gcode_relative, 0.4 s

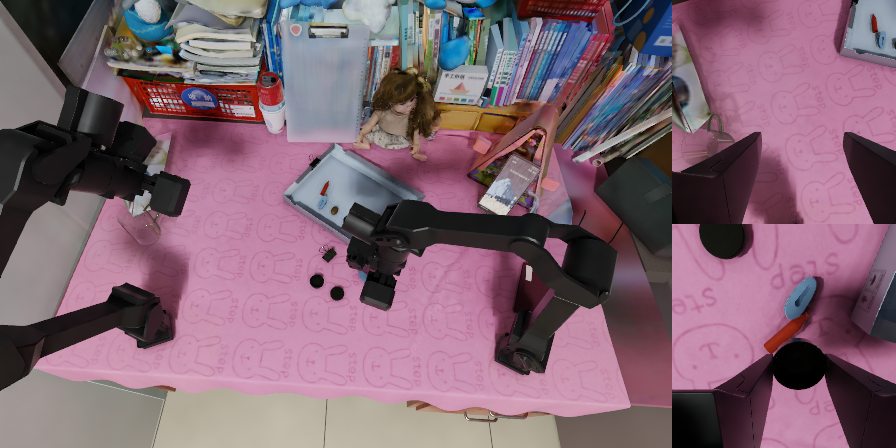R 139 -96 59, 3 6 -100, 96 -27 1, 29. L 187 323 283, 48 -16 -86, -31 -95 0, 51. Camera -183 -1 830, 50 1 -87, 6 -100 2

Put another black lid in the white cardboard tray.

T1 G91 G1 X135.3 Y4.3 Z3.1 A5.6 B-1.2 C-25.0 S22.9
T2 G91 G1 X0.0 Y0.0 Z0.0 A0.0 B0.0 C0.0 S51.0
